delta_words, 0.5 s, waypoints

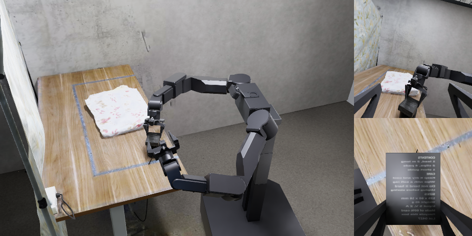R -126 1143 1503, -5 90 -43, -99 0 12, 69. L -81 957 1242, -35 -35 87, 93 -22 28, 99. Base. Camera 1263, 0 56 83, 100 0 0

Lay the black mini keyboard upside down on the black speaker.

R left 1 away 4 tipaway 0 close 6 L left 1 down 5 away 2 tipright 1 open 1 B500500500
